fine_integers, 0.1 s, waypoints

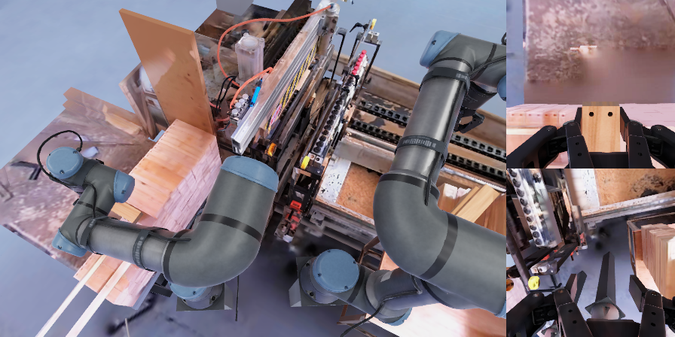R 356 -519 498, -2 19 -98, -65 -75 -13, 64. L 269 530 306, 14 23 -96, 86 -51 0, 43. Camera -132 11 1172, 49 0 -87, -4 -100 -2
35607,-51932,49759,-27806,10279,1252,6368,26918,53043,30632,-25949,-14767,-3623,4299

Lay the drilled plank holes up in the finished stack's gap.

23679,-55264,49877,-28650,11934,-3493,6384,27344,52696,28786,-26028,-14810,-3465,283
